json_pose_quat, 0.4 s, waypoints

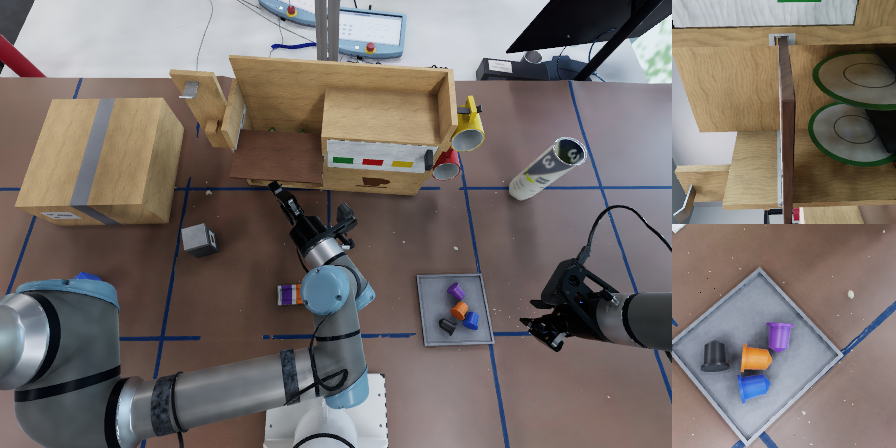R 237 -422 153, 11 13 -98, 75 -66 0, 43. L 520 110 173, 82 57 -1, -2 0 -100, 0. Camera 196 -10 811, 34 -2 -94, -2 -100 2
{"right": {"position": [0.237, -0.422, 0.153], "rotation": [0.037, -0.907, -0.412, -0.080], "gripper": 0.043}, "left": {"position": [0.520, 0.110, 0.173], "rotation": [0.625, -0.628, 0.334, -0.322], "gripper": 0.000}}

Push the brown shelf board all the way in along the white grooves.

{"right": {"position": [0.237, -0.423, 0.153]}, "left": {"position": [0.577, 0.105, 0.176], "rotation": [0.625, -0.627, 0.334, -0.323]}}
